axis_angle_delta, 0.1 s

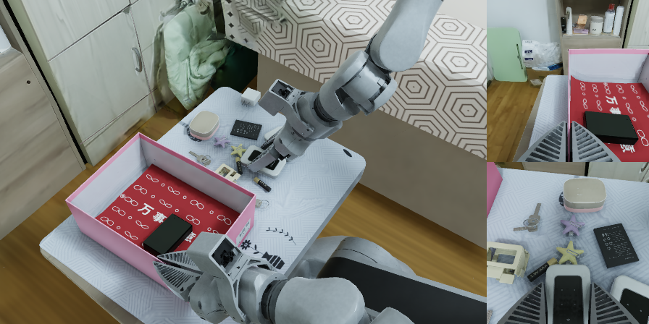R 539 -87 22, 50 7 -86, 14 -99 0, 52. L 497 249 101, 85 6 -52, 7 -100 0, 4. Camera 191 442 787, 37 -50 -78, -80 -60 0

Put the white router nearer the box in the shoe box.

right position: 0.0 0.0 1.9; gripper: 1.2
left position: 0.0 0.0 0.0; rotation: 0.95 0.04 -0.30 0.1; gripper: 0.0
